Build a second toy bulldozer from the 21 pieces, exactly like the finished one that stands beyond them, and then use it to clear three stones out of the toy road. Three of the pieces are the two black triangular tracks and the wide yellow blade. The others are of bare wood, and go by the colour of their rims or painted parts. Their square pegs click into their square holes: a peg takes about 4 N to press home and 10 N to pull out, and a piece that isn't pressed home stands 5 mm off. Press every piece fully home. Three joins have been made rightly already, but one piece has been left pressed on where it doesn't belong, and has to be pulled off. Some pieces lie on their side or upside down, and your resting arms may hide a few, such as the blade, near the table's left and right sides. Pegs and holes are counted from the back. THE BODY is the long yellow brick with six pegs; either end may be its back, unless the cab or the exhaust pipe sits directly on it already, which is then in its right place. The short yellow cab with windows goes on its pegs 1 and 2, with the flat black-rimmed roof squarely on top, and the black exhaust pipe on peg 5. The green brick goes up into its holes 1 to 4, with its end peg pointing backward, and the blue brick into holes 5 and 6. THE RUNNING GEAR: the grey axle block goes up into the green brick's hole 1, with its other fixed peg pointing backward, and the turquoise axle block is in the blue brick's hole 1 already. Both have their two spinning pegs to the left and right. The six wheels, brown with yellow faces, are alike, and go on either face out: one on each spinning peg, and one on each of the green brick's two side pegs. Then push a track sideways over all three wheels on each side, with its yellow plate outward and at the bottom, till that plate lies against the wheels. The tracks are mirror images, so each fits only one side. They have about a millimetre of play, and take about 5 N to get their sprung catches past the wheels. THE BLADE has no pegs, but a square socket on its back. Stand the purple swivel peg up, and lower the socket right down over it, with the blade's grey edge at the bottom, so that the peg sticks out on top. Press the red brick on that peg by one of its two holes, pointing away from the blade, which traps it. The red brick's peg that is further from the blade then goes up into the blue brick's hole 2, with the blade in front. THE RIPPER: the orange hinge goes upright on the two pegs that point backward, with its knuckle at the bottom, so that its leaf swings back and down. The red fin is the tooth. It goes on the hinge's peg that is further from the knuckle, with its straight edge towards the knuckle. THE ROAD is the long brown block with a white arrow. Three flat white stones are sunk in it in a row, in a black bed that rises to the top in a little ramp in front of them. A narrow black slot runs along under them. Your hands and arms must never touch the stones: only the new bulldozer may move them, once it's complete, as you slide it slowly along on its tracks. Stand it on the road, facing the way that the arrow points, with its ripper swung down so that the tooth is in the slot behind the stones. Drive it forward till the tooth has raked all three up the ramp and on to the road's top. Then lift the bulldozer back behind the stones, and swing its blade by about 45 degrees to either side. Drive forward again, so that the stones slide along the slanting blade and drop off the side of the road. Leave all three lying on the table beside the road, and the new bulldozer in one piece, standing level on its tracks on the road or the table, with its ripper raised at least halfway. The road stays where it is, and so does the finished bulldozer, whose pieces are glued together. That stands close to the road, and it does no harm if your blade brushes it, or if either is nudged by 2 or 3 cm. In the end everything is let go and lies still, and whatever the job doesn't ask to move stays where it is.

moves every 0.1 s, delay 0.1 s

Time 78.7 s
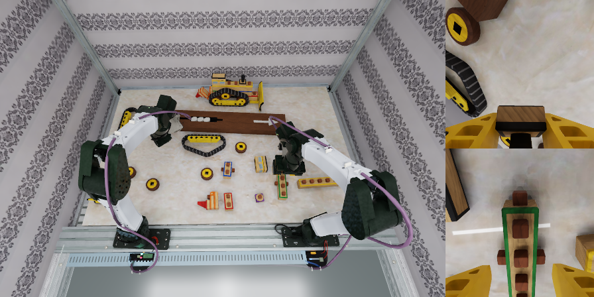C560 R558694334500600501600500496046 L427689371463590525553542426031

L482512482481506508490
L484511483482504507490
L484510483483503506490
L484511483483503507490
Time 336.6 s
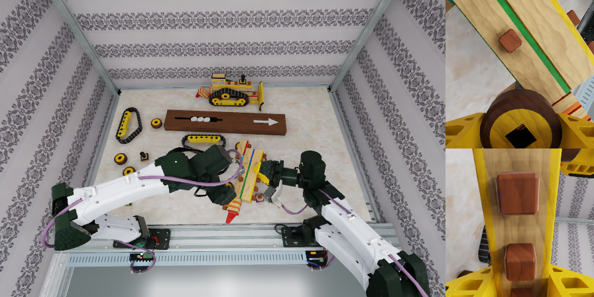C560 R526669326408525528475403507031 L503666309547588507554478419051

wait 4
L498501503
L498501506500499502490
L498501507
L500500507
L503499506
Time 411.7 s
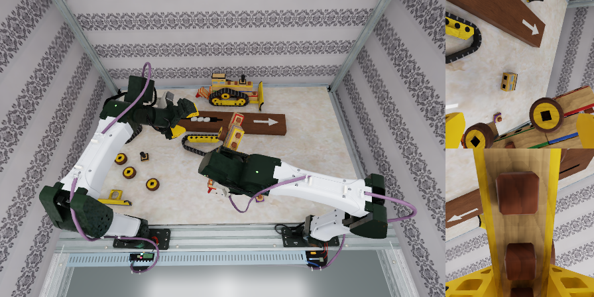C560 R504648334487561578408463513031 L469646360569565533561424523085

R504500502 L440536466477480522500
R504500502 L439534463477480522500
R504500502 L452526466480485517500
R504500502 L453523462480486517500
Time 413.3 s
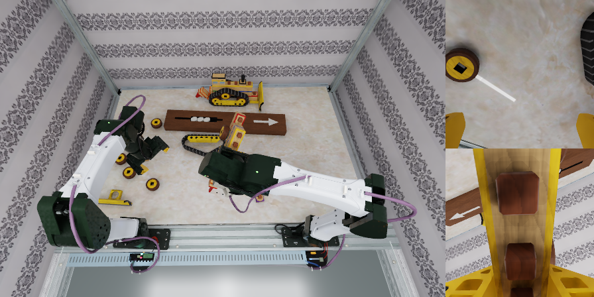C560 R505648334489560579408464514031 L434678338517598512568480571085

L467530466489492513500
L470526468489492512500
L473521471490493511500
L477511475492494509500
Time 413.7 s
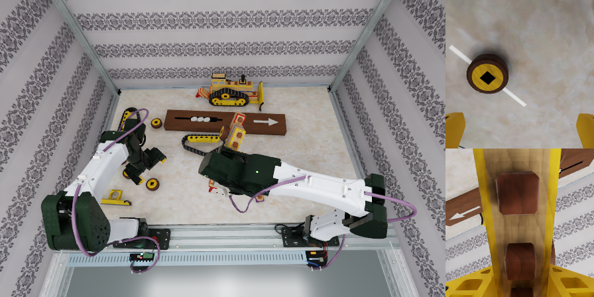C560 R505648334489560579408464514031 L429689332508600506566490575085

L480510478493495507500
L482510479493495506500
L484511479493495506500
L484510478492495506500
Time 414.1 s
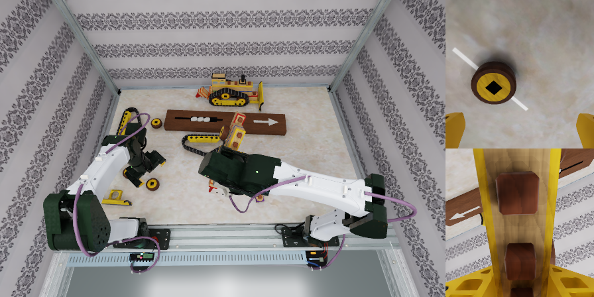C560 R505648334489560579408464514031 L428693331506600506566491575085

L485510479492495505500
L485510479492496505500
L485510478491496505500
L485510478491496505500
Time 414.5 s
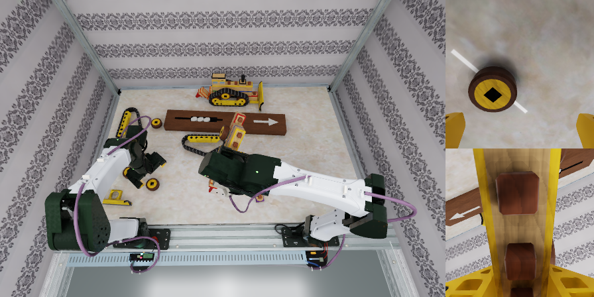C560 R505648334489560579408464514031 L428695332506600508565490575085

L485508478491496505500
L485506477490496505500
L485504477490496505500
L485503477489496505500
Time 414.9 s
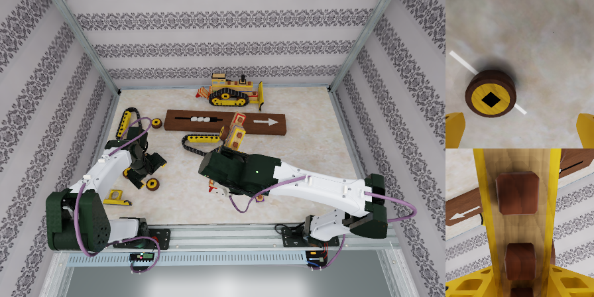C560 R505648334489560579408464514031 L428696332506599509565490575085

L485503476489496505500
L485503476489496505500
L485503476489496505500
L485503476489496505500
L485503476489496505500
L488503477490497504500
L493503478490498503500
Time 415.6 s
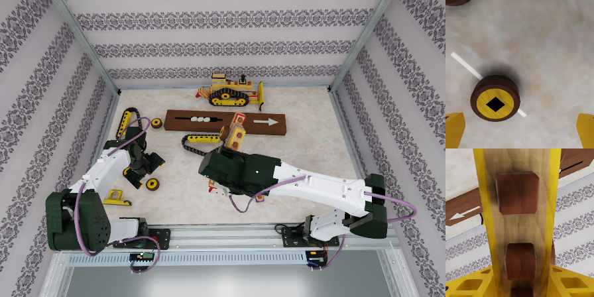C560 R505648334489560579408464514031 L425696332503600509563492577085

L496503479490499502500
L498502480491499501500
L499502480491499500500
L499502481491499500500
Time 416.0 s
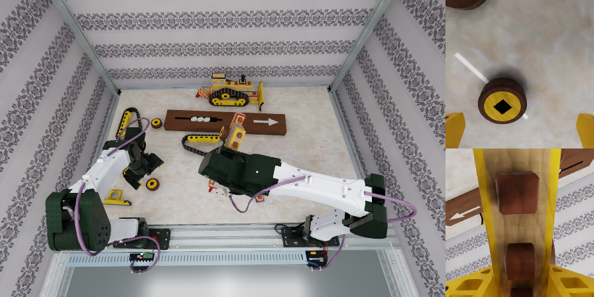C560 R505648334489560579408464514031 L424697331501600508563493577085

L499502481491499500500
L499502481492499500500
L499502481492499500500
L499502481492499500500
L499502482492499500500
L499501482492499500500
L499501483493499500500
L499501485493499500500
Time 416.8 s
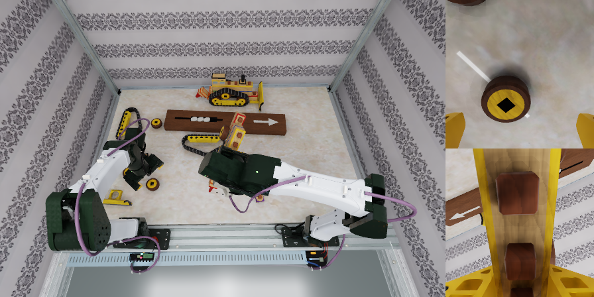C560 R505648334489560579408464514031 L424697330501600506563494577085

L499501486494500500500
L500501486494500500500
L500501486494500500500
L501509485494500501500
L503517484493501502500
L503516486494501502500
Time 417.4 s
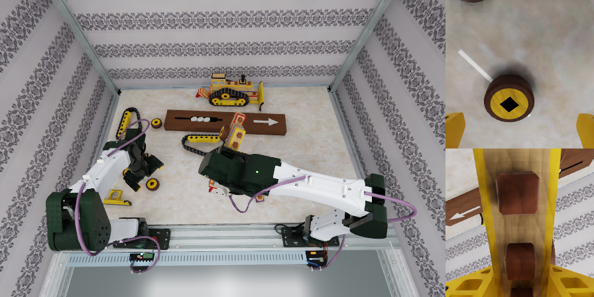C560 R505648334489560579408464514031 L424699328501600503563497578085

L502516493497501502500
L502515498
L502516499
L502512499
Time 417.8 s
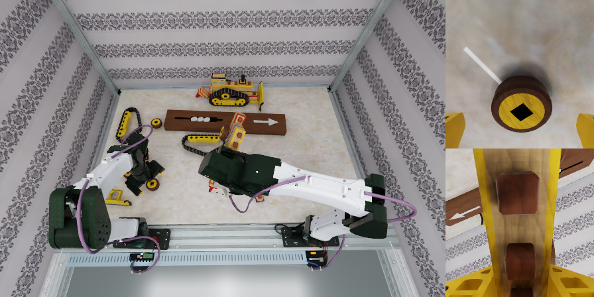C560 R505648334489560579408464514031 L424704326499600501563500578085

L502510500
L503509500
L502511498
L502511497
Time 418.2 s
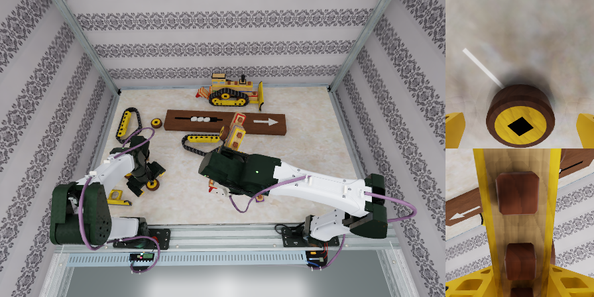C560 R505648334489560579408464514031 L424706326499600502563499578085

L502510497
L502507498
L502504498
L501503498498500500500
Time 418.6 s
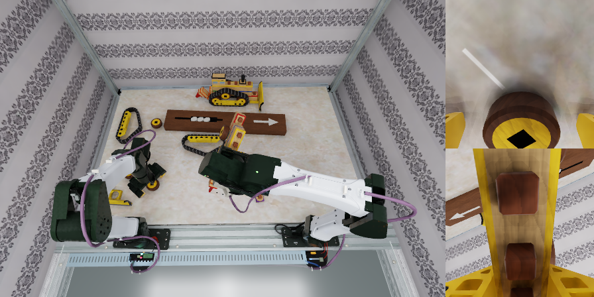C560 R505648334489560579408464514031 L424709327499600502563499578085

L500502497
L500502496
L501501496
L501501496
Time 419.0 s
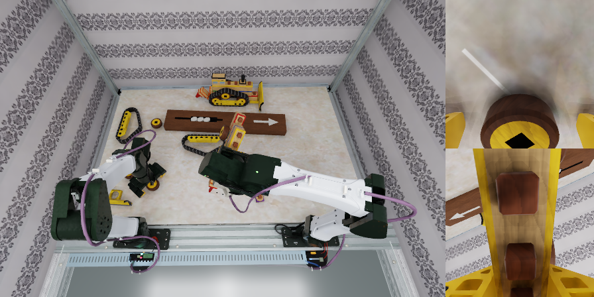C560 R505648334489560579408464514031 L424709327499600502563499578085

L501501496
L501501496
L501501496
L501501496
L501501496
L501501497
L501501497
L501500497
L500500497
L500500497
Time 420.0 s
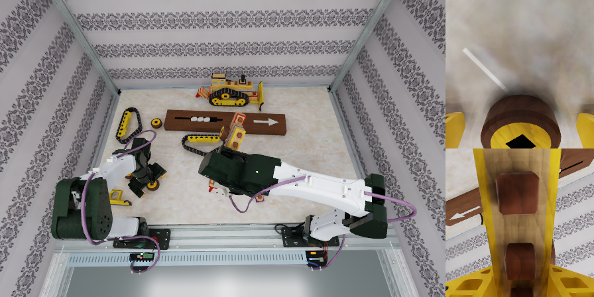C560 R505648334489560579408464514031 L424710326499600501563500578085

L500500497
L500500497
L500500497
L500500498
L501500497
L500500498
L500500497
L500500498
L500500497
L500500497
L500500497
L501500497
L501499498499500500460
L500500497499500500460
L500500498499500500460
L500500498499500500460
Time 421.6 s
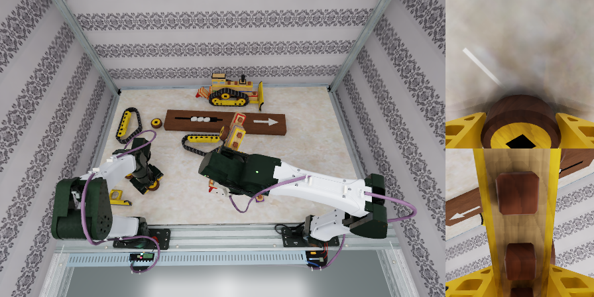C560 R505648334489560579408464514031 L424710326499600501563500578051

L500500498499500500460
L500500497499500500460
L500500498
L500500497
L500500498
L500499498
L500500498
L500500498
L500500498
L500500498
L501500498
L500500498
L500500498
L500500498
L500500498
L500500498
L500500498
L500500498
L500500498
L500500498
L500500498
L500499498
L500500498
L500500498
L500500498
L501499498
L500499498
L500492498
L500484498
L502469499499501499490
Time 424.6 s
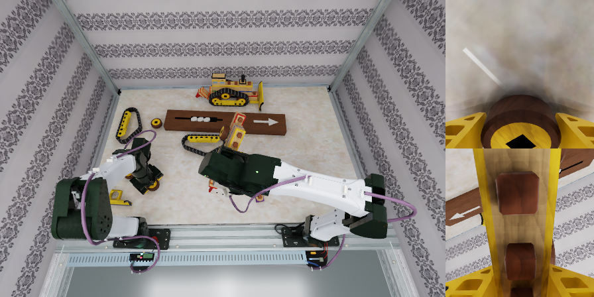C560 R505648334489560579408464514031 L424709325499600498562502578051

L503455504502502498490
L510456512506509495490
L516465512506515492490
L522479508504521489490
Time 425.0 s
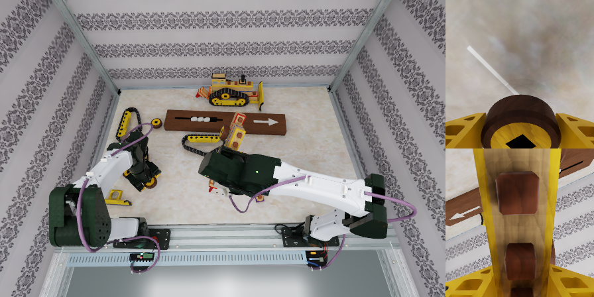C560 R505648334489560579408464514031 L424699326500600499566500575051

L526484509505524487490
L528484513507525485490
L529483516508525485490
L530483518510525484490
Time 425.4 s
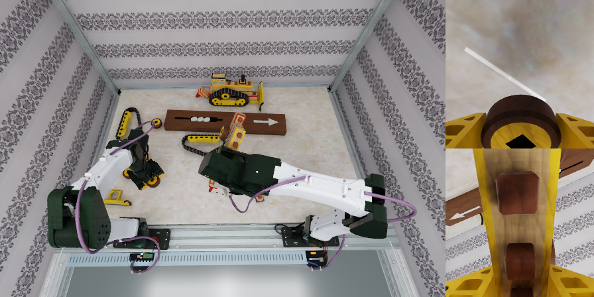C560 R505648334489560579408464514031 L429697327508600499578494562051

L530483518510526484490
L530484517510526484490
L531483517511526484490
L531482517511526484490
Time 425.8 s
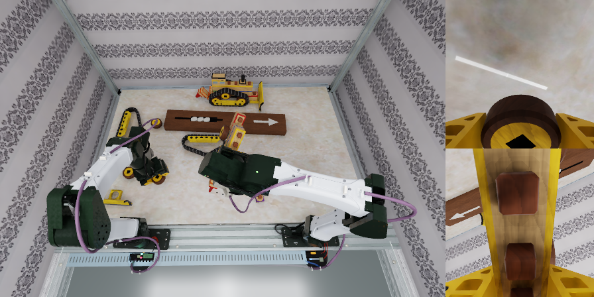C560 R505648334489560579408464514031 L436695330521598501590481540051

L531482516512525484490
L531480517513525484490
L532480516513525484490
L532479516514525484490
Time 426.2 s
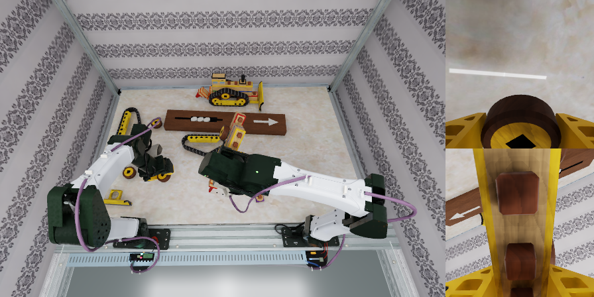C560 R505648334489560579408464514031 L442692331531595501593469518051

L532478516515525483490
L531478515515525483490
L531477516516525483490
L532475515516525483490
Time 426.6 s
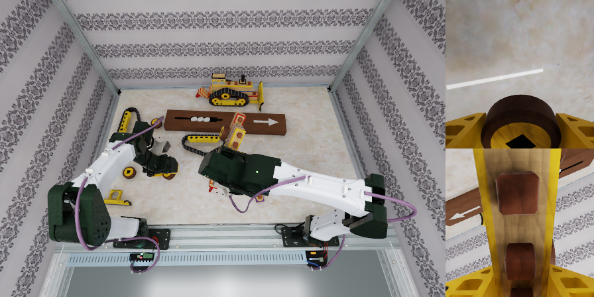C560 R505648334489560579408464514031 L448689333541591501591459495051

L532474515517525482490
L532474514518524482490
L531473513518524482490
L531473512518524481490
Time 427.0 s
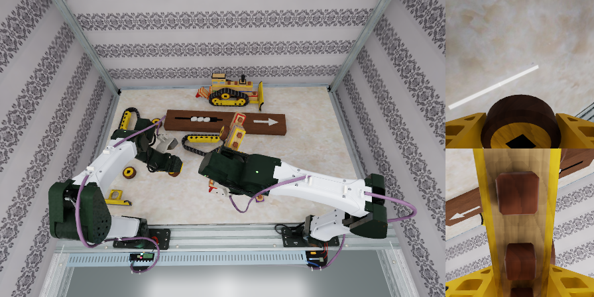C560 R505648334489560579408464514031 L453686334550587500584452475051

L531471513519523481490
L531470512519523481490
L531470511520523481490
L531469511521523480490
